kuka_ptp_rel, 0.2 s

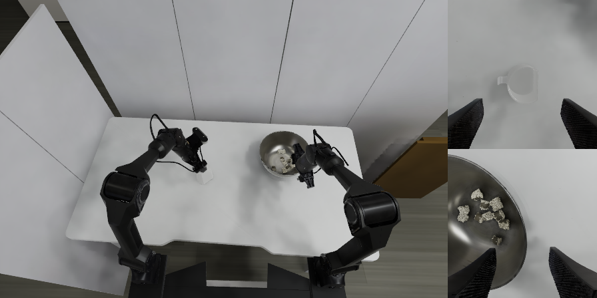R joints 13 94 -58 0 44 87, 333 -234 133, 23 6 -97, -94 -24 -24, 56. L joints -16 105 -72 -16 50 43, 365 154 140, 13 -24 -96, -76 -64 6, 85. Camera -143 16 1044, 53 3 -85, 2 -100 -3

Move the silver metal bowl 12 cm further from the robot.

R: PTP_REL {A1 0.06, A2 -1.45, A3 -2.48, A4 -0.02, A5 3.98, A6 0.07}
R: GRIP(59.5)
L: GRIP(86.0)
